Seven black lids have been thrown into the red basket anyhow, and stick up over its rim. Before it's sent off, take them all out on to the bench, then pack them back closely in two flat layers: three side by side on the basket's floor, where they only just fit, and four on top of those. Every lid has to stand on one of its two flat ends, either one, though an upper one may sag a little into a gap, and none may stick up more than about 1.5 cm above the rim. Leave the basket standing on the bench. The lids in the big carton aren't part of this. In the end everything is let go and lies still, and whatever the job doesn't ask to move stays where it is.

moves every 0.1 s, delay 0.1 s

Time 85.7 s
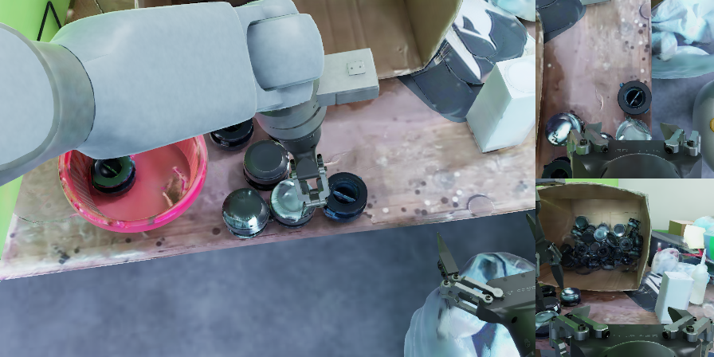C564 R561702339479529593598500522103e587679179 L518719360519598504506503400082e452590306

L517509503498520502500
L513506504498514501500e506524506
L507503504499507500500e497518503
L505501502
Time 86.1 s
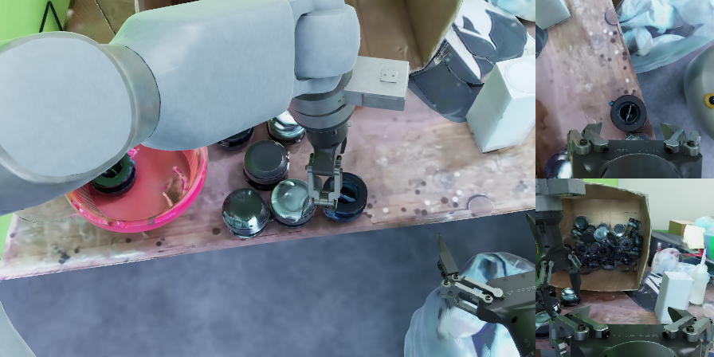C564 R561702339479529593598500522103e587679179 L524723360516599496479500402082e460596309

hold
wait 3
L502510500500496500500
L504521500500491500500
L505531498500493500500e495532503
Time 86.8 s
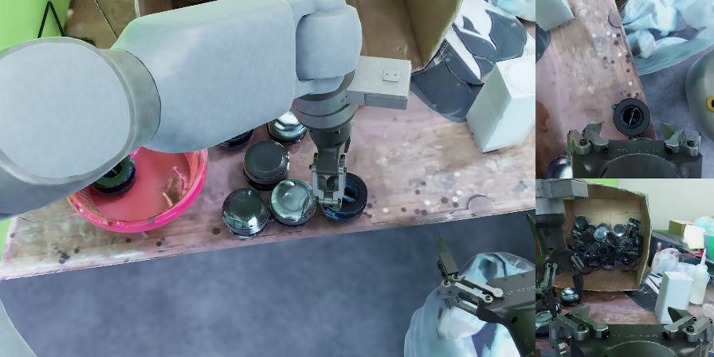C564 R561702339479529593598500522103e587679179 L525725360517599497483500401082e460600309

L506532498e496536503
L505525499
L503517501
L502507502
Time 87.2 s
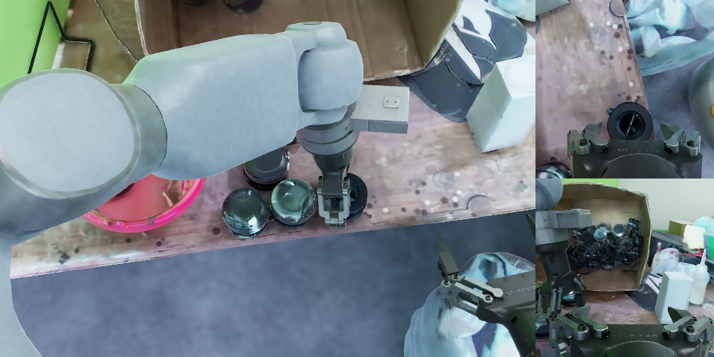C564 R561702339479529593598500522103e587679179 L527736359517599497487500401082e459610310

L501503501e498506500
L500501501500499500464e497505500
L500501499499499500464
L499501500500499500474
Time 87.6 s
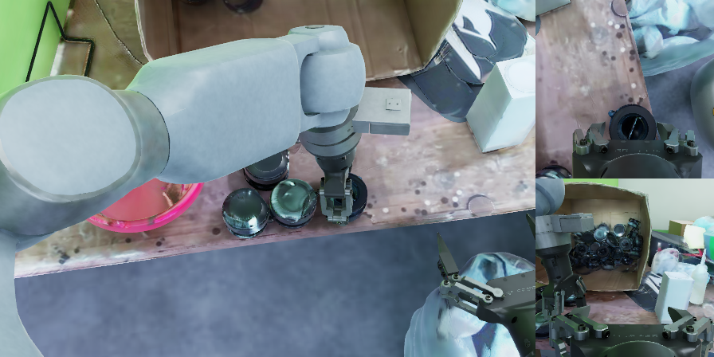C564 R561702339479529593598500522103e587679179 L527737360517599498487500401066e459613310

L499500500500500500486
L499500499500500500486
L499500500500500500486
hold
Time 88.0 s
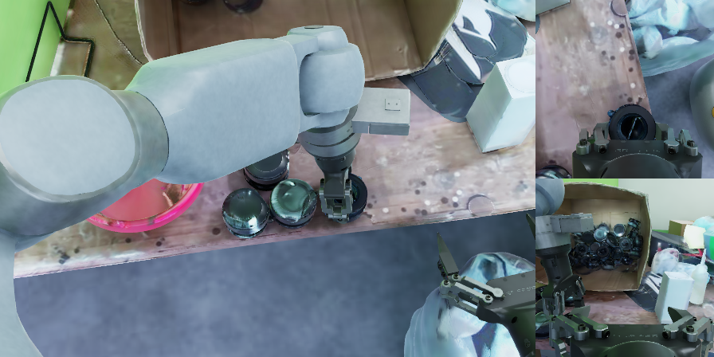C564 R561702339479529593598500522103e587679179 L527737359517598497488500401061e459612310

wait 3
L500487500
L500473500
L498454502500498500490
L495445501500497500490e479470494
L472458506500490500490e464479491
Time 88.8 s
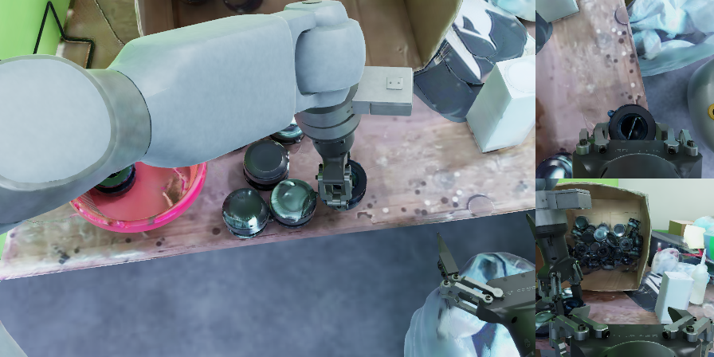C564 R561702339479529593598500522103e587679179 L525725360516599498490500401061e454605309

L454476508500483499490
L439492510500479500490
L442495511500479499490
L442498511499479499490
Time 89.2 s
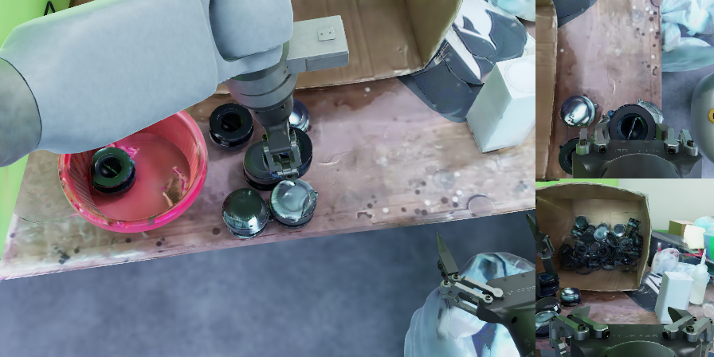C564 R561702339479529593598500522103e587679179 L505715366517599503515500401061e438599305

L440499511500479500490e476488487
L438500512500479501490e483482488
L436499514500479501490
L441505514500480500490
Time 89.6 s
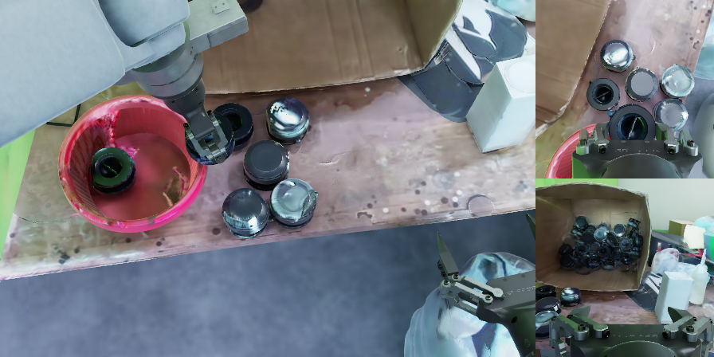C564 R561702339479529593598500522103e587679179 L481715372516598507545499411061e427596300

L444511512500482501490
L469518506500490501490e500503501
L490522501
L502514499
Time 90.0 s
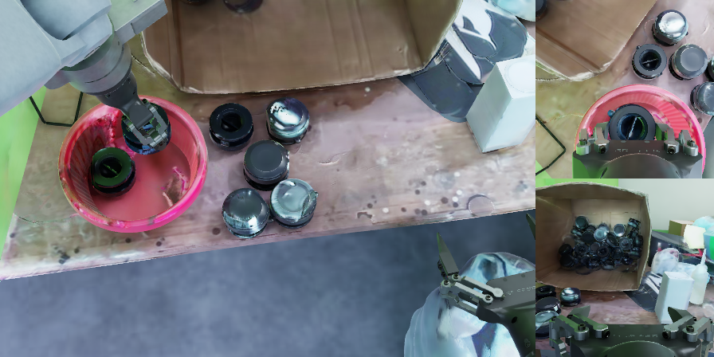C564 R561702339479529593598500522103e587679179 L464720377514599511562500421061e423596298

L501505499
hold
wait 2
L501507501
L501514500
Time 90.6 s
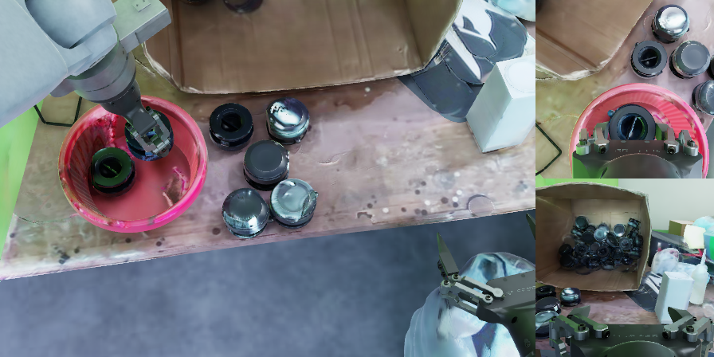C564 R561702339479529593598500522103e587679179 L464723377513599510562500421061e424598299

L501520498
L500522498e514503508
L500521499e516501509
L496518499
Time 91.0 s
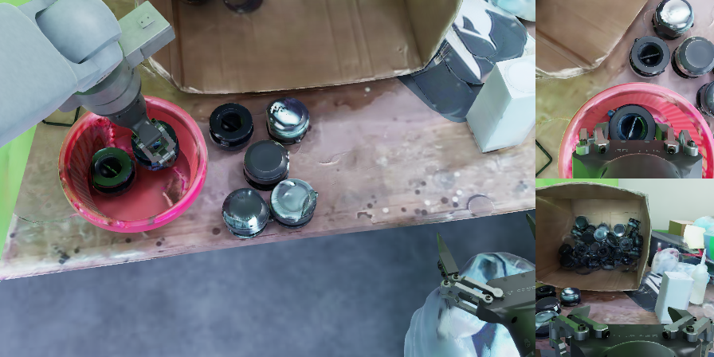C564 R561702339479529593598500522103e587679179 L465730376514598510562499421061e427601301

L497514500
L499514498
L500508499e508499504
L500503499e507496503
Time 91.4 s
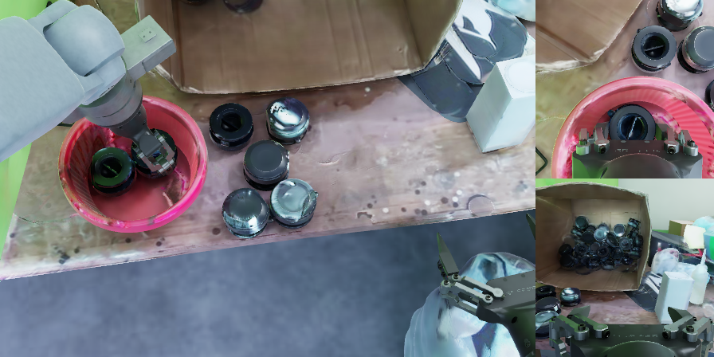C564 R561702339479529593598500522103e587679179 L464736376514599510562500421061e429603303

hold
hold
hold
L499500500500500500514
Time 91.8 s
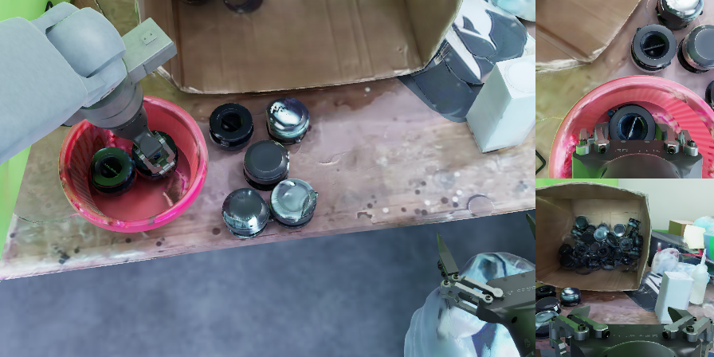C564 R561702339479529593598500522103e587679179 L464736376514599510562500421061e431603303

L500500500500500500508
L500500500500500500506
hold
hold
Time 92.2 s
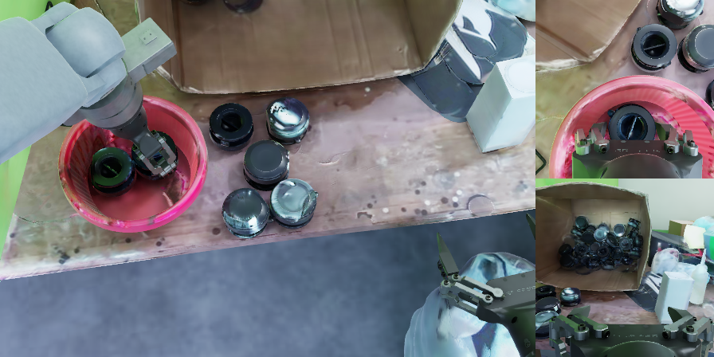C564 R561702339479529593598500522103e587679179 L464736376514599510562500421068e431602303

hold
L499490499
L498480499
L505465502500503500500
L513456504500506500500
L529459513500512500506e526474505
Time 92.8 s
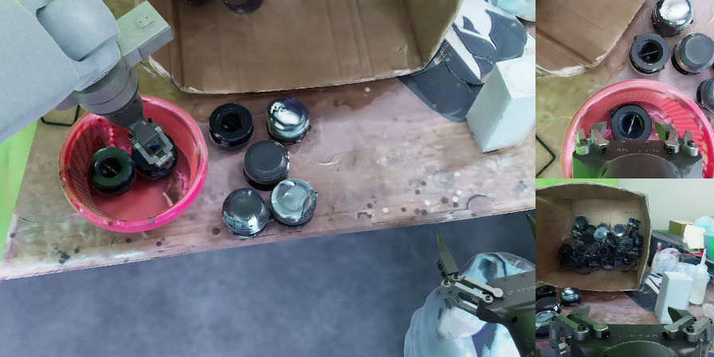C564 R561702339479529593598500522103e587679179 L465726376514599510559500420068e432596302

L539468518500517501506e538486512
L541490521500518501500
L537507523500516501500
L527515516500511501500
